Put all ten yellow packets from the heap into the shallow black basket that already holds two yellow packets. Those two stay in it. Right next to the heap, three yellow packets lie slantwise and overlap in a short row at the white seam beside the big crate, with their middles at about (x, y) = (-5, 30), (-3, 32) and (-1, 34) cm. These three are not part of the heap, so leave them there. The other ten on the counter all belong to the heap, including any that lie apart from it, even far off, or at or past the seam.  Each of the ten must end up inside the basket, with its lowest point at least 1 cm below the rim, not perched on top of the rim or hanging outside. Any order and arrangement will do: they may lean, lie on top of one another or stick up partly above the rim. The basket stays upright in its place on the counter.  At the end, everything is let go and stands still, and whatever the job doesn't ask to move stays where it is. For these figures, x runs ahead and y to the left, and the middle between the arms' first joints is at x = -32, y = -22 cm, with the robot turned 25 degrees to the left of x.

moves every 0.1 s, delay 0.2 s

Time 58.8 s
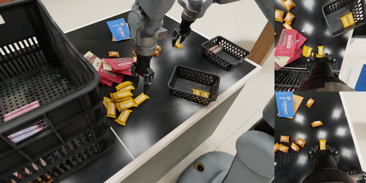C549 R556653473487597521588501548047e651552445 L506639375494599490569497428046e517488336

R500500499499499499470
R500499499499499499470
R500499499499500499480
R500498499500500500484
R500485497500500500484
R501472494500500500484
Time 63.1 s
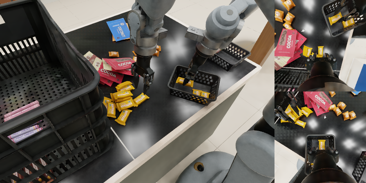C549 R554646395481598507539501592034e637545443 L506639375494599490569497428046e517488336

R500506499500500499511
R499488500500500500508
R501475500
R501462503
R504457505
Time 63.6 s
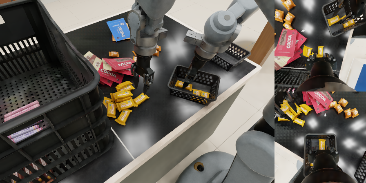C549 R555647394482598507539501592043e638545443 L506639375494599490569497428046e517488336

R512454511
R520453515
R529460520
R534467522e550469501
R535479521e548475499
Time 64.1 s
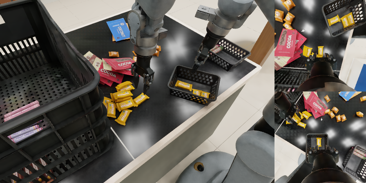C549 R562628399482598506539501592043e648534445 L506639375494599490569497428046e517488336

R532487520
R531492517
R530494517
R530497518e542491491
R531499517e541490489
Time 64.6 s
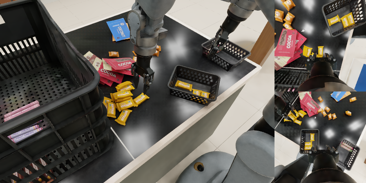C549 R579619409482598507539501592043e672525444 L506639375494599490569497428046e517488336

R532500519
R530502517
R527502517
R520501513e513469485
R517502511e510476487
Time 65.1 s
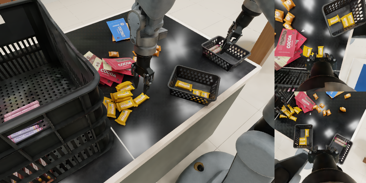C549 R594620417481598506539502592043e690517438 L506639375494599490569497428046e517488336

R515502510
R513502509
R510501506e506488492
R508501505e502486493
R507500505
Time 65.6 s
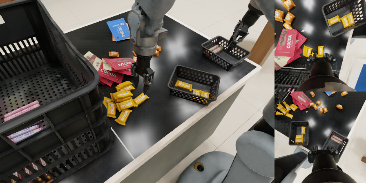C549 R602621422481598507539501592043e696508432 L506639375494599490569497428046e517488336

R507500505
R506501504e500487494
R506501504e497482493
R505500505
R502499502
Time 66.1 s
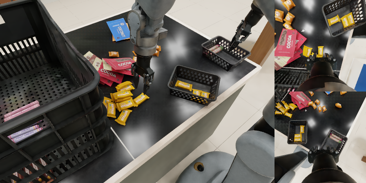C549 R606622424481598507539501592043e697503429 L506639375494599490569497428046e517488336

R500499501e497493498
Re496494498
hold
hold
hold
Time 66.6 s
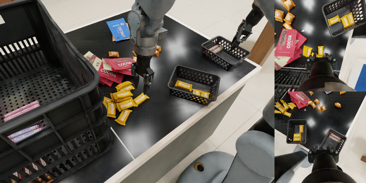C549 R606622424481598507539501592043e696500428 L506639375494599490569497428046e517488336

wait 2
L500503500
L500506500
L500508500
L499508500
L499507501501500501500e493506497
L499507501e492506497
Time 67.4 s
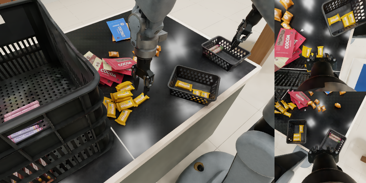C549 R606622424481598507539501592043e696500428 L506642375494599490569497428046e517489337

L501507500
L500507499
L499507500501499500500
L498507501
L499507500502500501500
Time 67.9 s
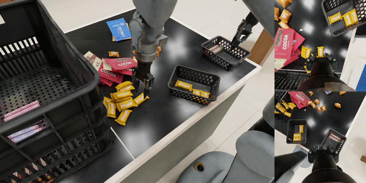C549 R606622424481598507539501592043e696500428 L506645375493599491569498427046e515492338

L499508500
L502508498
L501507499
L500506500
L499507501
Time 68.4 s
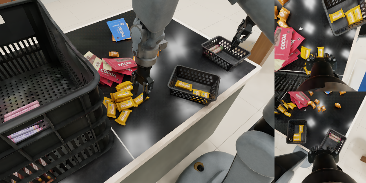C549 R606622424481598507539501592043e696500428 L505649374491599492569500427046e513494338

L499506501
L499505501
L499504502
L499505502
L499505502
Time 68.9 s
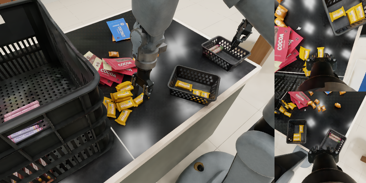C549 R606622424481598507539501592043e696500428 L505652374491599492569500427046e512496339

L500505501
L500500500
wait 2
L500499500
L500498500
L501498500
hold
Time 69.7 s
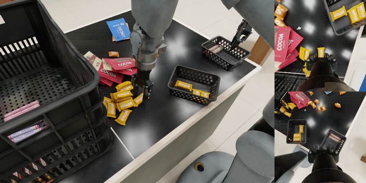C549 R606622424481598507539501592043e696500428 L505653374491599492569500427046e512497339

hold
hold
L499498500500500500471
L499498500500499500471
L500498499500499500480
L500497499500500500484
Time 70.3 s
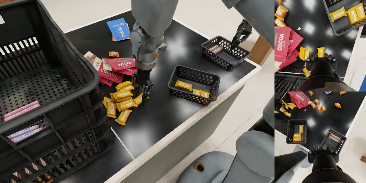C549 R606622424481598507539501592043e696500428 L505652374492599493569500428035e512496339

L501485501500500501484
L503473501500500500484
L505459503
L507450503
L504468503
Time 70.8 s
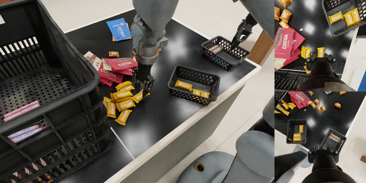C549 R606622424481598507539501592043e696500428 L506644374492599492569500428034e514491336

L502491502
L502502498
L501501498
hold
hold
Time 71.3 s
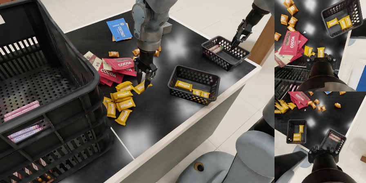C549 R606622424481598507539501592043e696500428 L507634376492599493569501428034e518484331

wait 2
L513497505501493500490
L527494510503486499490
L535494514504488498490
L534494513504490498490e513492506
L531495512503491499490e518490510
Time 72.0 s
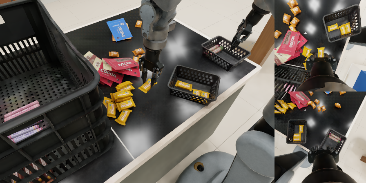C549 R606622424481598507539501592043e696500428 L515633378494600494578501438034e518483332

L530496512503491500490
L532498512503490499490
L532498512503491499490
L531501512503491499490e512498511
L533503512503490499490e511501512
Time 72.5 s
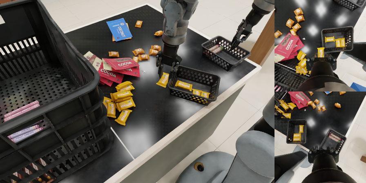C549 R606622424481598507539501592043e696500428 L531631384497600499589503455034e524481335

L531504511503491499490
L531508511503491498490
L531512511503490498490
L530512511503491499490e491518511
L526518510503489499490e480527510
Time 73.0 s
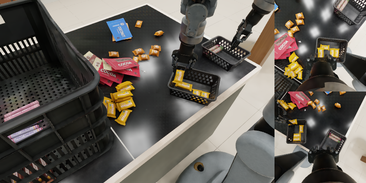C549 R606622424481598507539501592043e696500428 L549634391499600504597502475034e527483342

L526524508504486497490
L516516505502492498490
L508512502501497499490e479525501
L504516504502496500490e471533498
L504513502501497499515
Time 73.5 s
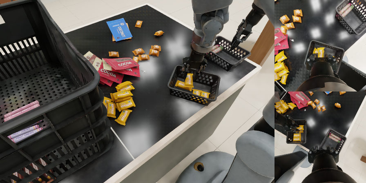C549 R606622424481598507539501592043e696500428 L558643394500600508600501491034e524492348

L503504503501499499515
L497488504501499500512e482506486
L494476503e479501478
L490469502
L484466501
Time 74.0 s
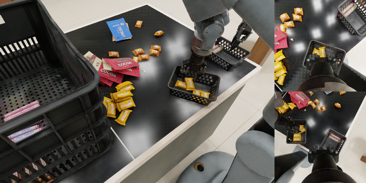C549 R606622424481598507539501592043e696500428 L558642394499600509600501494047e514499343

L477466501501500500530
L475468501501500500530
L484481502501500500520
L494494501501500500505
hold
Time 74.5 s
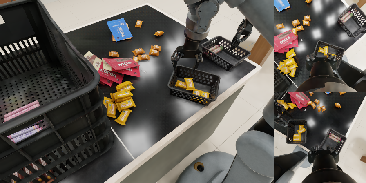C549 R606622424481598507539501592043e696500428 L549628394500600509600501494075e510493332

Le503496501
Le503496501
L499499502
hold
hold
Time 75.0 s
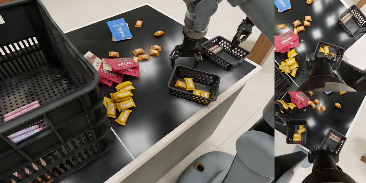C549 R606622424481598507539501592043e696500428 L549628394500600510600501494077e509492329

L484502505502494500500e496501494
L443508513507481500500e484507479
L392517513512467501500e471514461
L362524498513460503500e468520451
L369526478510464504500e473520454
L412521474505476503500e484515469
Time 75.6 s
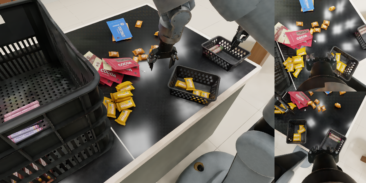C549 R606622424481598507539501592043e696500428 L511633398491597523594500534077e502496319

L464510486502490501500e494506488
L493501499
hold
hold
hold
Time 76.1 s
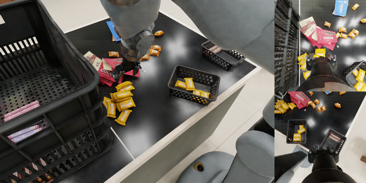C549 R606622424481598507539501592043e696500428 L489639391484595525585501552077e496501309

L497512503497500498500
L495525506493500496500
L494528507492499495500
L493523508493499496500
L494517506496499498500
L496512505
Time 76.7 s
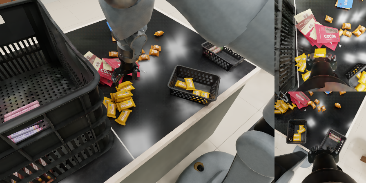C549 R606622424481598507539501592043e696500428 L488647393489598516585501552077e496505318

L499506502500500500464
L501503502500500500464
L501500502500500500475e497504497
L501499501500500500484e497504495
L503487498500500499484
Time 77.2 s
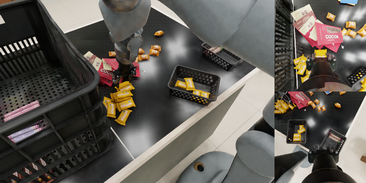C549 R606622424481598507539501592043e696500428 L487651394490599514585501553059e497508322

L505475497500500499484
L506460498
L509453496
L506470498
L503492498
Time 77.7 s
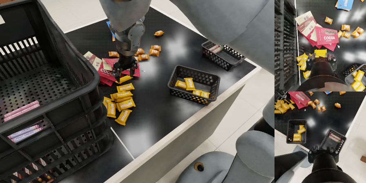C549 R606622424481598507539501592043e696500428 L489639394491599514585500553059e497504317

L502502496
L500502498
L500502498
L500501498
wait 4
L514496498499508500490
L529492496499517500490
L538490497499517500490
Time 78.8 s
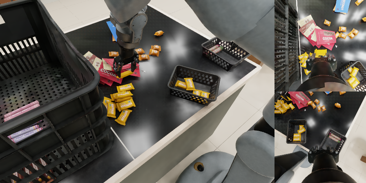C549 R606622424481598507539501592043e696500428 L491634392491599513587502549059e499498314

L540491497500514499490e514480507
L537493497500514499490e517478511
L534495495499514500490
L536496495499514500490
L538496496499513500490e518483514
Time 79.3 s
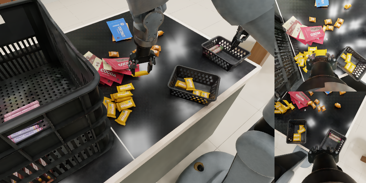C549 R606622424481598507539501592043e696500428 L508631390495599514597502524059e504491316

L538497497499513500490e523480518
L536499495499514500490
L534501494499513500490
L537502496500513500490e521487519
L538504497500514499490e524487523
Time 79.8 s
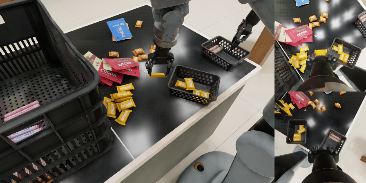C549 R606622424481598507539501592043e696500428 L525630387498599512600502503059e510486322

L534505494498514500490
L532509495499513500490
L536514496499514499490
L534516494499513499490
L529520496499516499490
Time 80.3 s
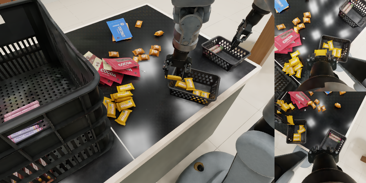C549 R606622424481598507539501592043e696500428 L542634386500599512598502479059e517483331

L525526496499518500490
L516518499499511499490
L508514501499505499490e493516508
L503516504500504500490e490520507
L504512501500502500514
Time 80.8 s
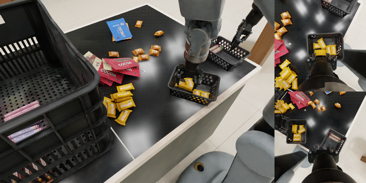C549 R606622424481598507539501592043e696500428 L553644383504600509590501456059e519490341

L502504502501500500511
L500487503501500500508
L500474502
L494463502
L488460500
